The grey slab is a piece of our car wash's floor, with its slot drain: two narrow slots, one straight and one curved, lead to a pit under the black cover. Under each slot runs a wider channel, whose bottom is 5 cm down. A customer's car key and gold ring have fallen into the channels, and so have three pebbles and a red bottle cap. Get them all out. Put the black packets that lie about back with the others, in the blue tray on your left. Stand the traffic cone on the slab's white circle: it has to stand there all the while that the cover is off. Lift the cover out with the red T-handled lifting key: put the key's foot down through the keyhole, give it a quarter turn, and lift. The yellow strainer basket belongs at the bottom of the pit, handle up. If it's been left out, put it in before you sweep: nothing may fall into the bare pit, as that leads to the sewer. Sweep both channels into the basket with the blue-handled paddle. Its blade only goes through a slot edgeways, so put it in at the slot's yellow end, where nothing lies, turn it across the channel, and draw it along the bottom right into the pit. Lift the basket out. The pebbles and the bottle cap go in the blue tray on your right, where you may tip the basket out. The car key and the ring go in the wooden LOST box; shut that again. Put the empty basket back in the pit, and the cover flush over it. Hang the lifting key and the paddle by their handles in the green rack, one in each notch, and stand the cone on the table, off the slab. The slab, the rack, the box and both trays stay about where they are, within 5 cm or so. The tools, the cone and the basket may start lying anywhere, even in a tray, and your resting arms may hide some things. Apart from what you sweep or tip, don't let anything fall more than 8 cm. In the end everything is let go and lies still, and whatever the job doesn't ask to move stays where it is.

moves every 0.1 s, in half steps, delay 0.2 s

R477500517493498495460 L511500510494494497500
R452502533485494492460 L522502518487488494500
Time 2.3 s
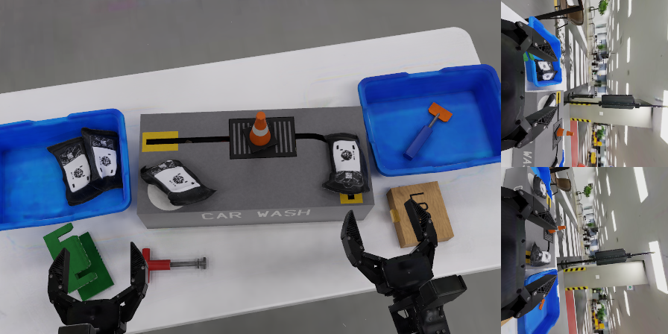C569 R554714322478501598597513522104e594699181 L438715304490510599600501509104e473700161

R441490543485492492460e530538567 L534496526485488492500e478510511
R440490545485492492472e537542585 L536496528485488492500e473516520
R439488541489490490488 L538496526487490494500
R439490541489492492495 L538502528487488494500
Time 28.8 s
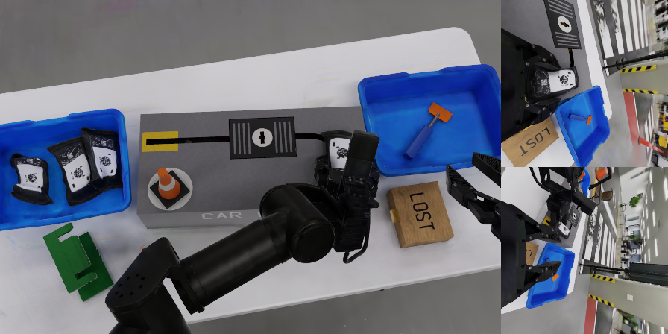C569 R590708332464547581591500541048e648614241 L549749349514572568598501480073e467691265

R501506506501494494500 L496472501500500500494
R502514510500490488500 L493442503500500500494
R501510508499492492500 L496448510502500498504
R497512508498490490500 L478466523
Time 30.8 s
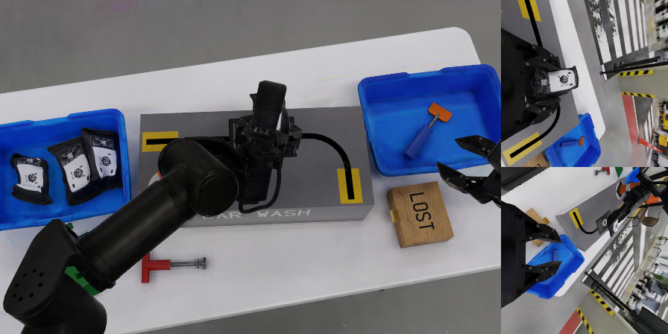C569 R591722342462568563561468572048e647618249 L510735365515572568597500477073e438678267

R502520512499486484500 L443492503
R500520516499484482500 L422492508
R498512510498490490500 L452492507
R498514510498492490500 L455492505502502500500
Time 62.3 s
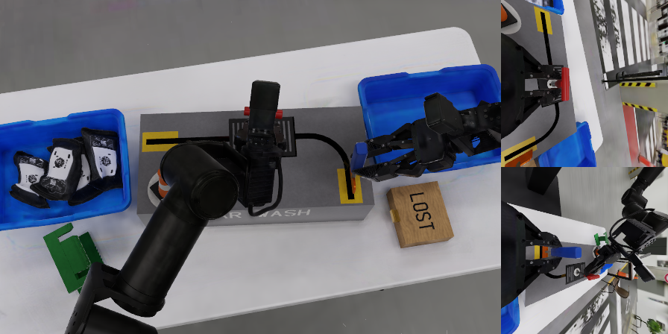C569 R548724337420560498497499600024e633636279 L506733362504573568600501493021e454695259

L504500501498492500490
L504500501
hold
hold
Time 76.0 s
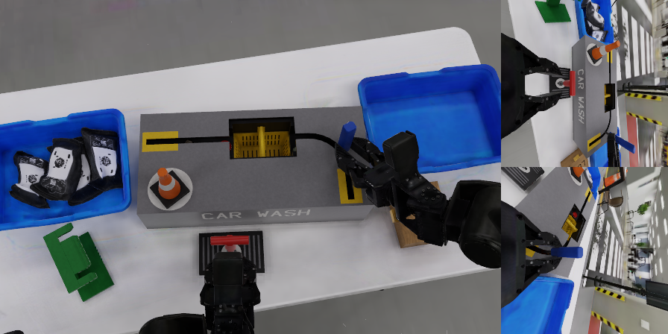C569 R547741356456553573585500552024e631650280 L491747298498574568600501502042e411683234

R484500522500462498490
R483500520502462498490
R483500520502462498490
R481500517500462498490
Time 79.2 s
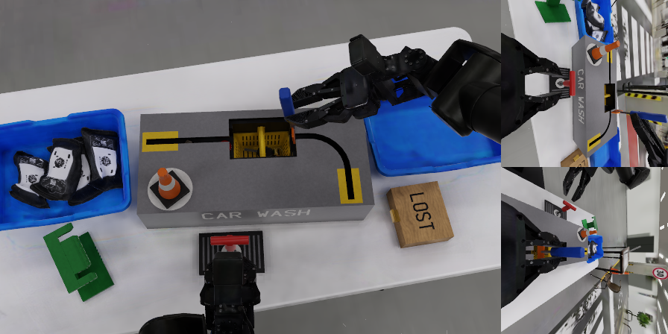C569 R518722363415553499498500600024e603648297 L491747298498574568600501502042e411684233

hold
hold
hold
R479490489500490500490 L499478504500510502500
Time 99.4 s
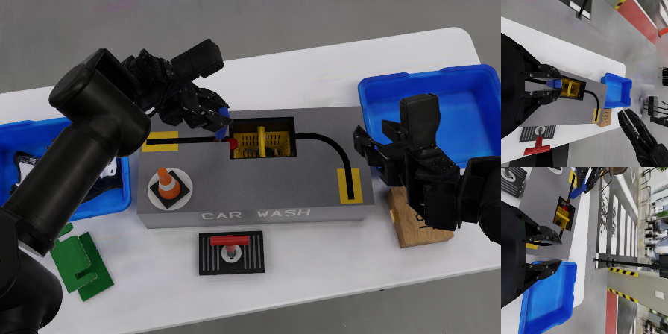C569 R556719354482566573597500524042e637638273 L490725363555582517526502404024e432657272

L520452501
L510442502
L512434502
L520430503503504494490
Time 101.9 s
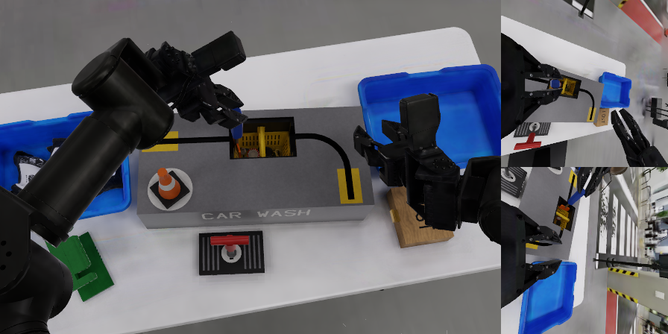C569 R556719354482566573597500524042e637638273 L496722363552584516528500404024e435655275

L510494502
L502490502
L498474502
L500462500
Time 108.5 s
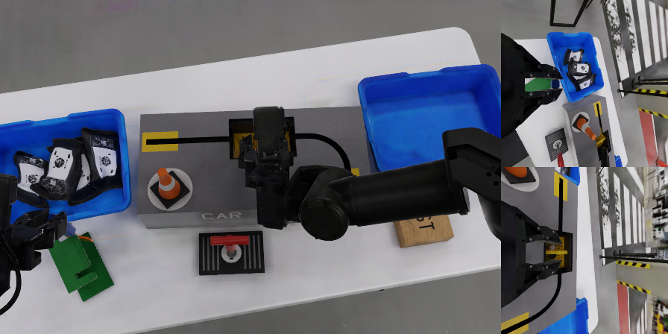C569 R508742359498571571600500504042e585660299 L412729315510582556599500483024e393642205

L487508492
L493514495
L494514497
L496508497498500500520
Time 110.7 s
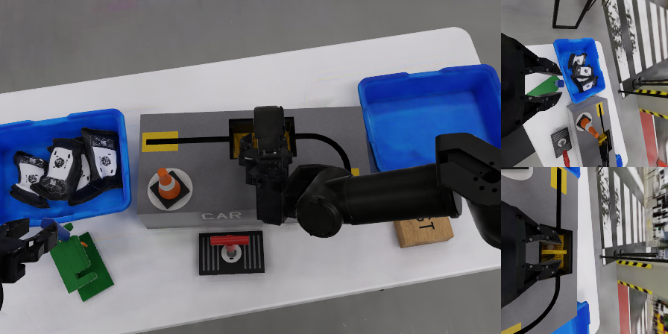C569 R508750363498570571600500503042e582664298 L409724309509582556599500484043e393638198

R499520504 L498482498
R498512502 L500488500
R498510502e499518494 L500492502
R497512504e499520494 L500496502
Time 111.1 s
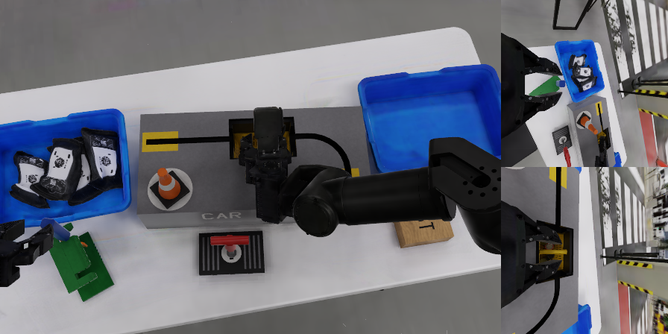C569 R508753365498570571600500503042e580666297 L408721308509582556599500484043e394637197

R501516504 L500496502
R499512506 L500496502
R494506501500500500460
R494502499500500500460
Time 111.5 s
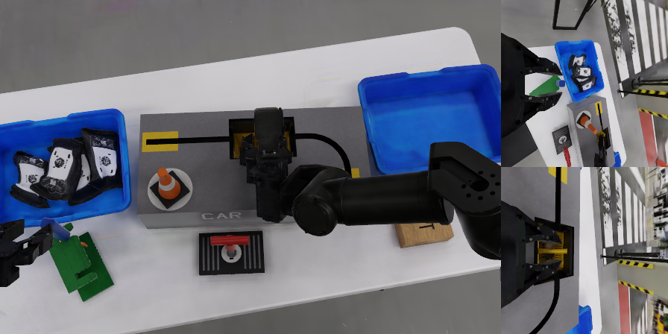C569 R508756366498570571600499503042e580668296 L409721308509582556599500484043e394637196

R496502497500500502468
R498502500500500502488
R498500500500500500489
R498500498500500500489
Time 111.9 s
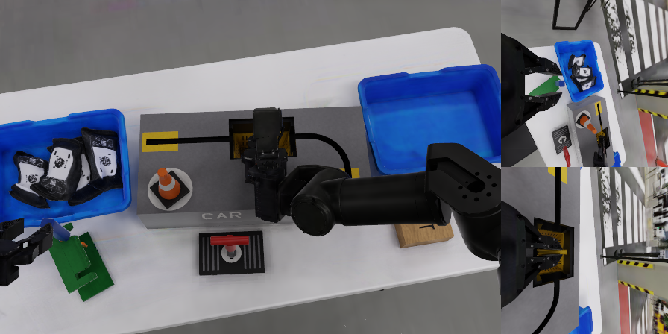C569 R508756366498570571600499503012e580669296 L409720308509582556599500484043e394637196

R498500498500500500489
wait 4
R498498502
R497496504
R499486504
R499478504
R499470504
R497468504
R499460506
R499454506
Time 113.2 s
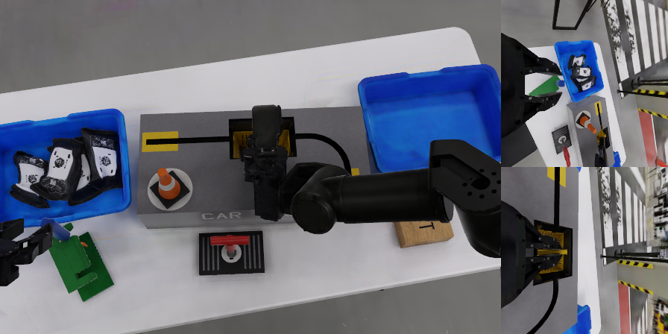C569 R507753366498571571600499503012e580667297 L409720308509582556599500484043e394637196

R497426506e525472508
R497404506e529460509
R499392506
R503392507
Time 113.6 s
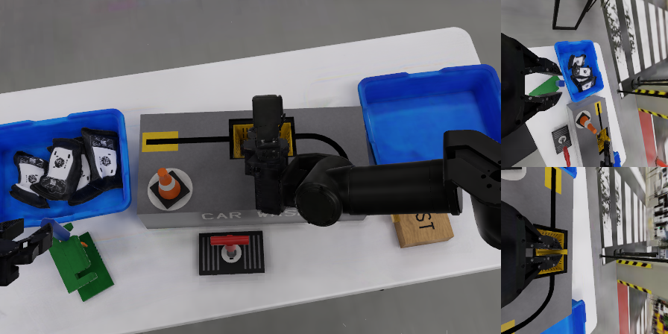C569 R508742366499571570600499503012e584662298 L409720308509582556599500484043e394637196

R531426507506498501490
R556458507508496499490
R574482504507496495490
R544486503505498497490
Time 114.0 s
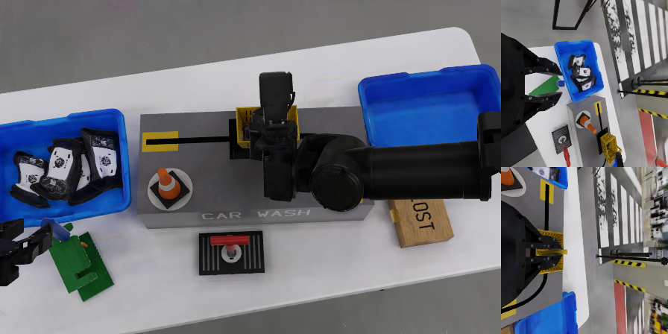C569 R512726366498570572600499504012e592654299 L409720308509582556599500484043e394637196

R544488505504498499490
R558488503506496499490
R578490506509498497490
R550492502505496497490
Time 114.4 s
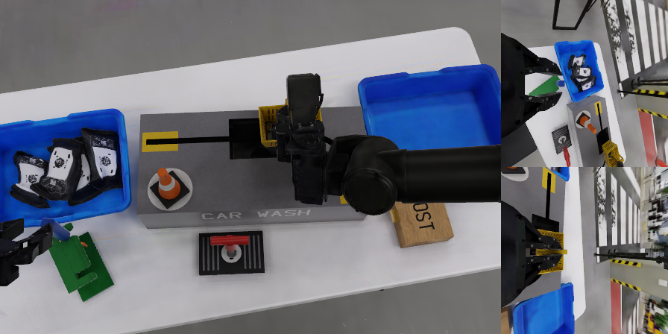C569 R523724366498567574600497506012e602651297 L409720308509582556599500484043e394637196

R548492501505496497490e539480486
R560488505509496497490
R576490506509498497490
R552492504
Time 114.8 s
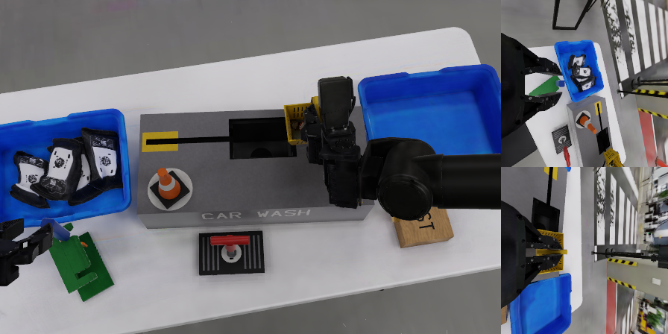C569 R536724366498564577599494508012e612649293 L409720308509582556599500484043e394637196

R550492504505498497490
R560490505507494493490
R576494504507496491490
R552494504505496495490
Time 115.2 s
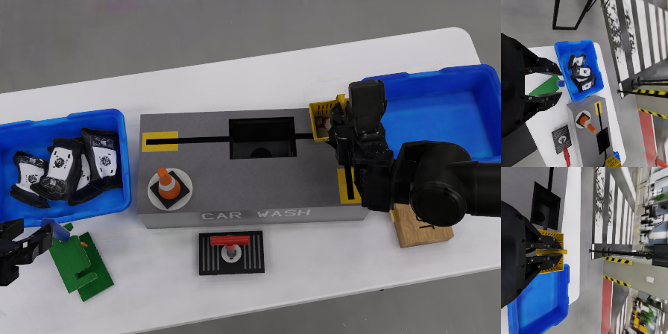C569 R548723367497561579599491510012e622647288 L409720308509582556599500484043e394637196

R550498506506492485490
R561500510510486473490
R550502506505490481490
R539504508505490479490
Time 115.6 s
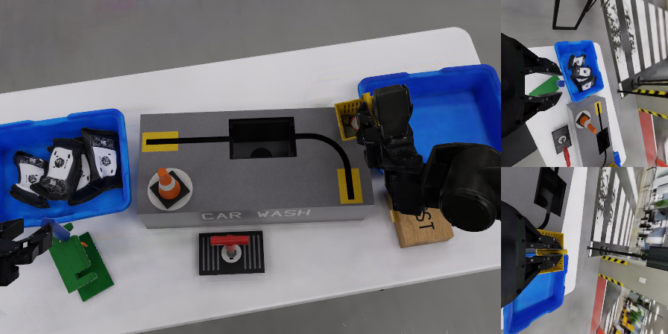C569 R560723367499558582597481515012e629645282 L409720308509582556599500484043e394637196

R537504512509486471490
R545512511507486467490
R541512512506486464490
R536510514506484464490
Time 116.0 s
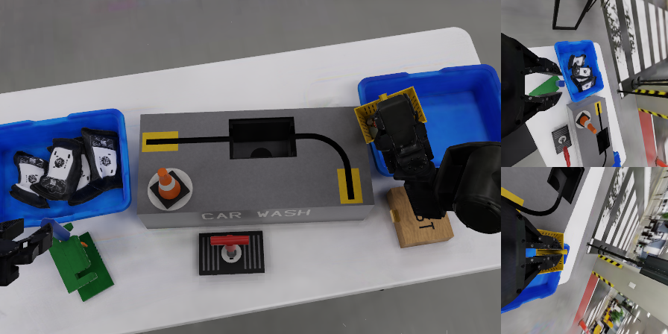C569 R568725368502554584590462523012e631644280 L409720308509582556599500484043e394637196

R530508513508484465490
R531510511508486465490
R529512511506484464490
R528512513506484464490
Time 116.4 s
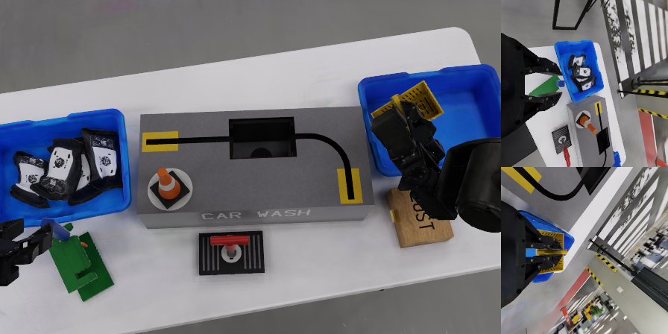C569 R575729369505550586574440531012e630642281 L409720308509582556599500484043e394637196

R528512513508486465490
R526512512508484465490
R526512512506484464490
R528512513506486464490
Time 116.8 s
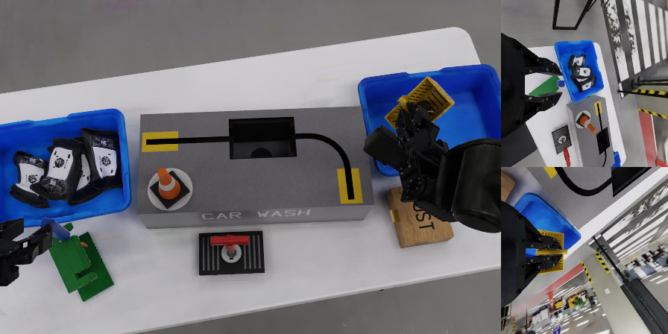C569 R580732371507545589552422535012e627642284 L409720308509582556599500484043e394637196

R528512513508486465490
R533510511508486465490
R533512509506486464490
R533512511505488466490
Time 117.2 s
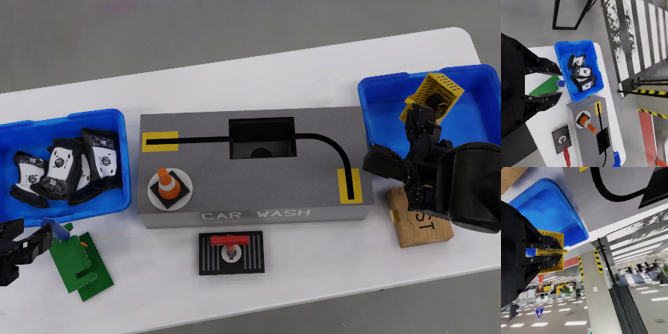C569 R585735373507540592526411537012e623642287 L409720308509582556599500484043e394637196

R530508513505490468490
R529508509505492470490
R529506509506492473490
R529506509506492475490
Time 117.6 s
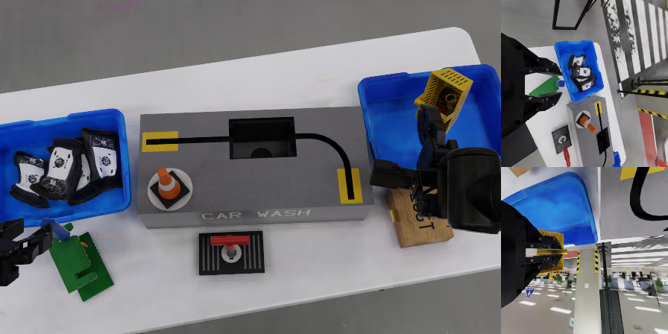C569 R591738374508535593499406535012e618642290 L409720308509582556599500484043e394637196

R533506509504492474490
R531504509504492472490
R531504509506492473490
R529506511506492475490
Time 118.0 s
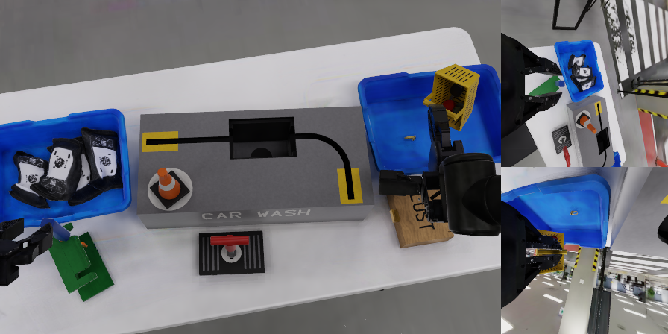C569 R597740375509530595480407531012e615644292 L409720308509582556599500484043e394637196

R533506509504494474490
R531504509504494474490
R527504508506492475490
R519502507504496485490
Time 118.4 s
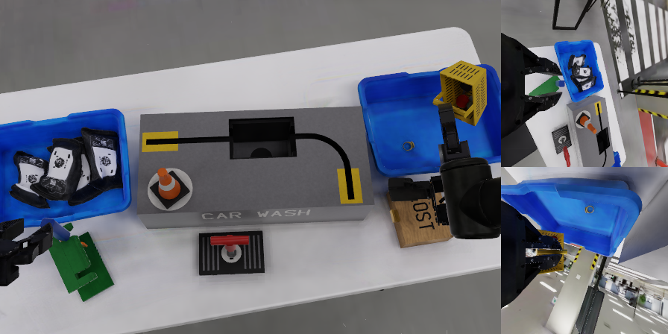C569 R602741376509527596464411528012e612646293 L409720308509582556599500484043e394637196

R517502507502496486490
R517498509502496486490
R519502505502496486490
R515502504504498488490
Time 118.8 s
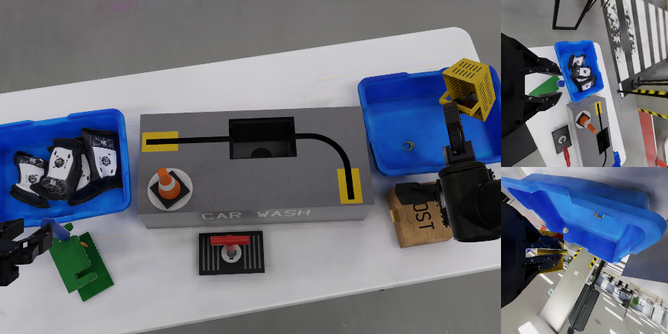C569 R605742377508524597453415524012e610648294 L409720308509582556599500484043e394637196

R514500504504498488490
R513500506502496486490
R515500506502496486490
R512500504501498492490
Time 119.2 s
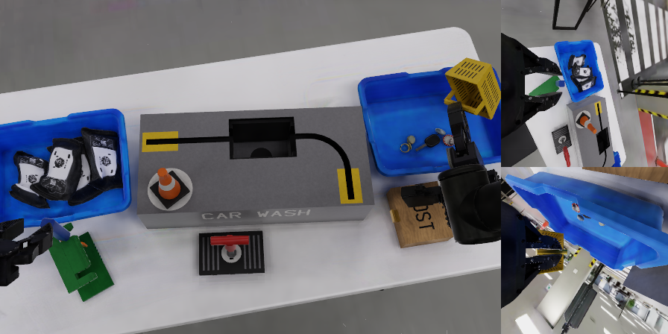C569 R608743378507522597445419522012e608650295 L409720308509582556599500484043e394637196

R506498503
R501496504
R501496504
R501496504
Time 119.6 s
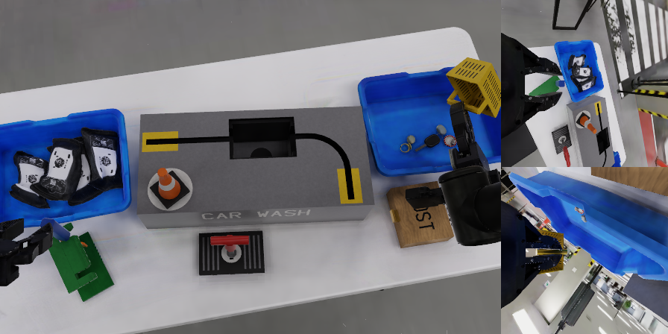C569 R610743378507521598441422521012e608651295 L409720308509582556599500484043e394637196

R501496504
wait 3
R490494498500504510490
R479490495499506520490
R465486492495508530490
R461482492494510536490
R457480493496510538490
R457482491494510538490
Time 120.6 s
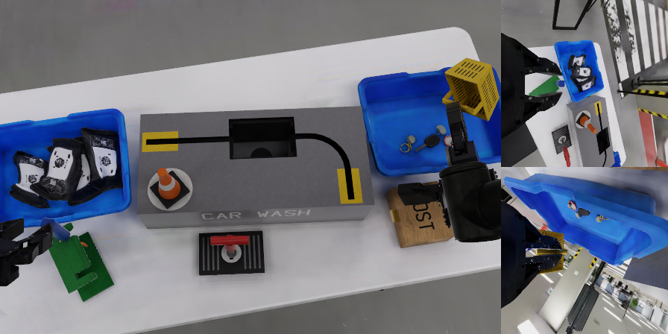C569 R605741377508524597455415525012e610647294 L409720308509582556599500484043e394637196

R459482492494512538490
R459480494496512538490
R459482494496510538490
R461482492494512536490
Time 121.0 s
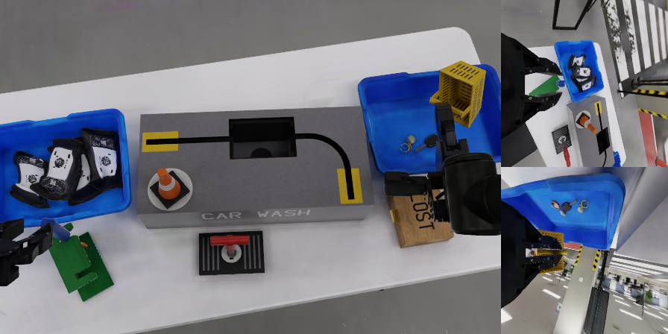C569 R598738375509530595481407531012e615642292 L409720308509582556599500484043e394637196

R463482492494512536490
R460480494496512538490e529498480
R467482493496514538490
R467484493496514538490
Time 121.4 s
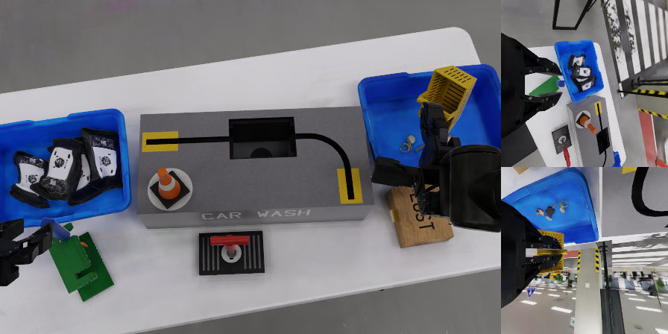C569 R590735374509536593508407536012e620640289 L409720308509582556599500484043e394637196

R467486491494514536490
R469486491494514536490
R469484493496514536490
R473484492496514536490
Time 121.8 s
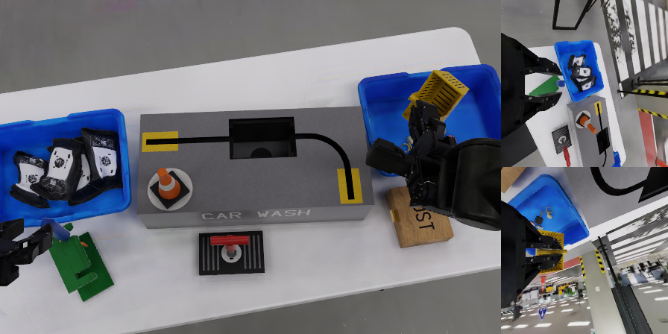C569 R585732373509542591535414536012e625640286 L409720308509582556599500484043e394637196

R473486492494514536490
R473486492494514536490
R471484491497516534490
R473486492495516534490
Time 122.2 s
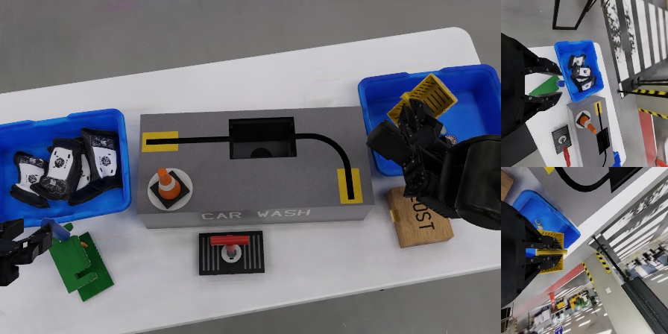C569 R579729371507547588562429533012e629641283 L409720308509582556599500484043e394637196

R471486491494514536490
R471484493496514536490
R467486491494516536490
R465486490494516536490
